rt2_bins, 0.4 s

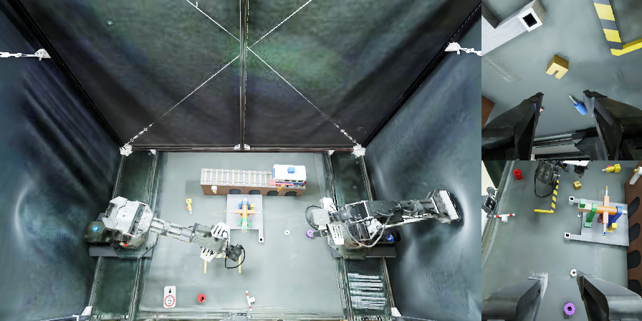R -27 -236 285, -6 59 -81, 99 12 1, 30. L -24 133 77, 25 21 -95, -87 47 -13, 42. Camera -228 7 1228, 44 0 -90, 0 -100 0

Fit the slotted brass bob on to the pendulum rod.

0 128 128 128 128 128 128 129 124 124 125 152 124 75 82
